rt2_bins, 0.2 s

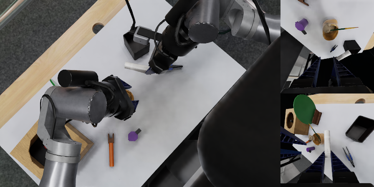R 304 -115 144, 21 50 -84, 36 -84 -41, 20. L 282 -21 172, -14 -39 -91, 94 -34 0, 46. Camera 176 60 995, 11 -12 -99, -74 -68 0

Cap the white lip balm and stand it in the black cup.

0 139 125 130 139 150 88 255 128 128 128 128 128 128 140
